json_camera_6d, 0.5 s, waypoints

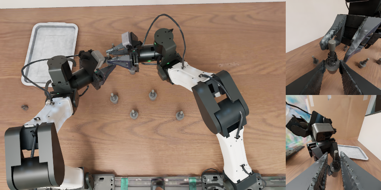R -106 -126 784, -99 10 -1, -10 -95 30, 32. L -116 -111 827, 73 -50 47, 65 71 -26, 26. Camera 895, -3 -33 -94
{"right": {"position": [-0.106, -0.126, 0.784], "rotation": [-0.016, -0.299, -0.954, -0.101, -0.949, 0.299], "gripper": 0.032}, "left": {"position": [-0.116, -0.111, 0.827], "rotation": [0.203, -0.492, -0.847, 0.652, 0.713, -0.258], "gripper": 0.026}}

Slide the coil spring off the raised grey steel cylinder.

{"right": {"position": [-0.108, -0.126, 0.796], "rotation": [-0.024, -0.315, -0.949, -0.096, -0.944, 0.316], "gripper": 0.019}, "left": {"position": [-0.116, -0.111, 0.827], "rotation": [0.203, -0.492, -0.847, 0.652, 0.713, -0.258], "gripper": 0.015}}
